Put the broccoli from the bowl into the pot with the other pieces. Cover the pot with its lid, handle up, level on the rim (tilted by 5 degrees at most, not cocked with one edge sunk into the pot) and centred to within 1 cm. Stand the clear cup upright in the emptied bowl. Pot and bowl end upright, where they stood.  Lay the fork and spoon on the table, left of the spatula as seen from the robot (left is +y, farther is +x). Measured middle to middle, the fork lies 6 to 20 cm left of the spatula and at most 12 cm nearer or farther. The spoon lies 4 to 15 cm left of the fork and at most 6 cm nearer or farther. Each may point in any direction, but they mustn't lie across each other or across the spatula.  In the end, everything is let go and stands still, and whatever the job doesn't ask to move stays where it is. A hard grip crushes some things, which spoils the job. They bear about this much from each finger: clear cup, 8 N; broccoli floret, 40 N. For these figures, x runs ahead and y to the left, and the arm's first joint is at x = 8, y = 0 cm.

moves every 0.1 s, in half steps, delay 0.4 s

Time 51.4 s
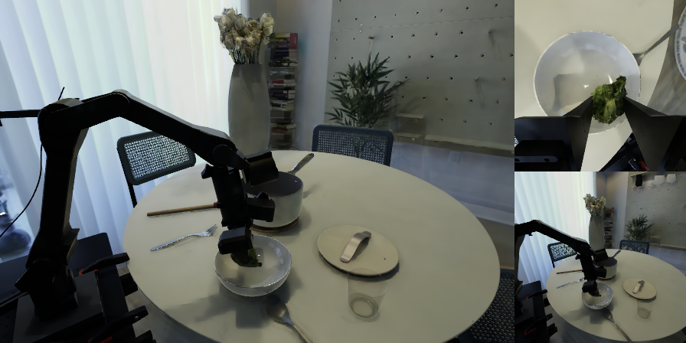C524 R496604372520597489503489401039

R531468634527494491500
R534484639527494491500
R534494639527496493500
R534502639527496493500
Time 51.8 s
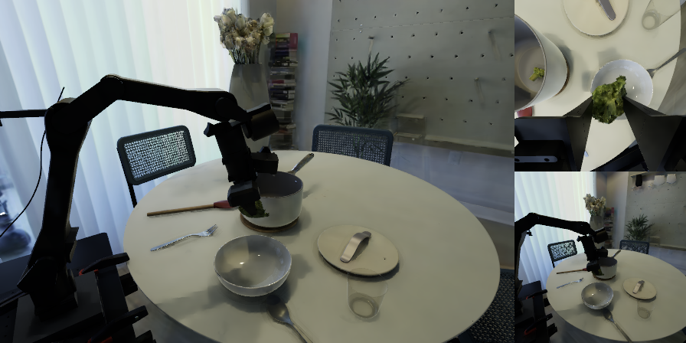C524 R500589391526597505507503400039

R532506639527496493500
R532520637527496493500
R534530631526496495500
R525544600519498497500
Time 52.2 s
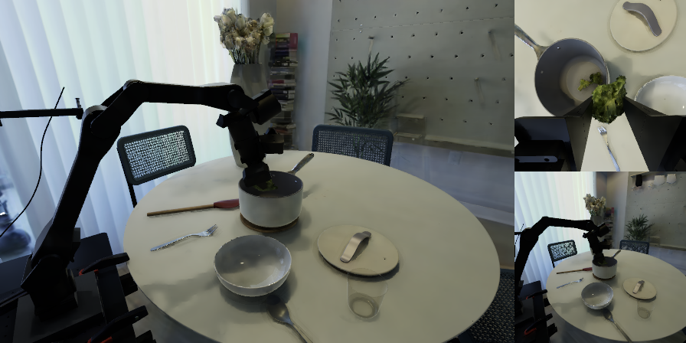C524 R507587422531592525511523403039

R519554569513500497500
R509548536507500498500
R504538518
R501518504
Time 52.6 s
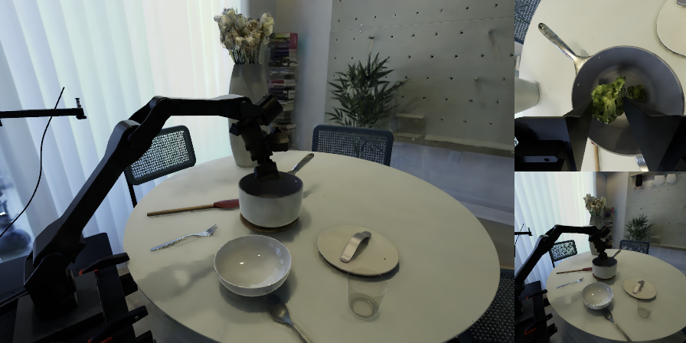C524 R512592445533586539514537408039

R501506502
hold
hold
R507520504
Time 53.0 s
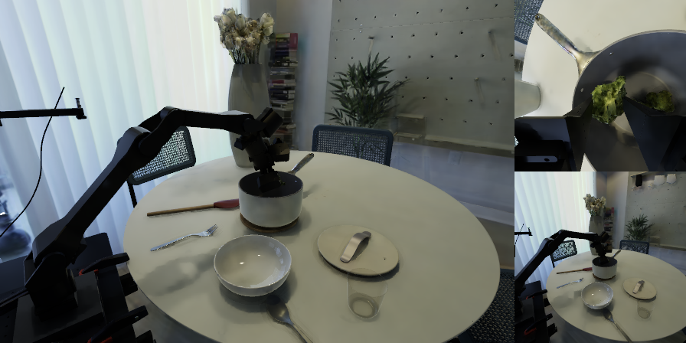C524 R514601452534584543515540410039

R512538509
R512560511
R512568511
R509556506
R504540501
